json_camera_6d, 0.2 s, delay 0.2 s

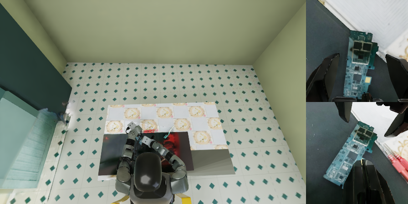R -80 296 1129, -71 -16 69, 48 -82 30, 0. L -133 258 1148, -15 35 92, 73 -59 34, 60. Camera 1156, 0 -50 -87
{"right": {"position": [-0.080, 0.296, 1.129], "rotation": [-0.518, -0.543, -0.661, 0.482, -0.824, 0.298], "gripper": 0.000}, "left": {"position": [-0.133, 0.258, 1.148], "rotation": [-0.662, -0.731, 0.165, 0.733, -0.587, 0.344], "gripper": 0.060}}

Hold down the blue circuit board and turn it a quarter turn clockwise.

{"right": {"position": [-0.092, 0.295, 1.127], "rotation": [-0.529, -0.502, -0.684, 0.442, -0.852, 0.283], "gripper": 0.000}, "left": {"position": [-0.138, 0.253, 1.150], "rotation": [-0.691, -0.709, 0.139, 0.702, -0.614, 0.360], "gripper": 0.062}}
